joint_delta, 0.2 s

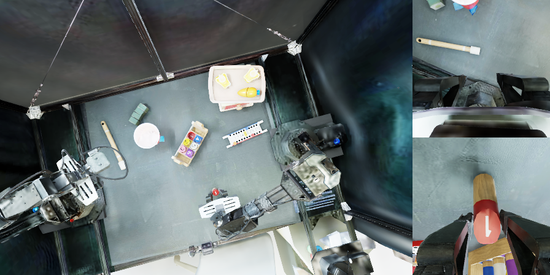R joints 25 20 10 -19 69 -57, -102 -88 58, 34 0 -94, -2 100 0, 25. L joints 19 -32 27 1 89 -5, 74 279 253, 4 -9 -100, -92 -39 0, 45. Camera 41 -83 1002, 9 -3 -100, -25 -97 0

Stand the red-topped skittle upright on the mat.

R503501501495500506521 L500500500500500500501
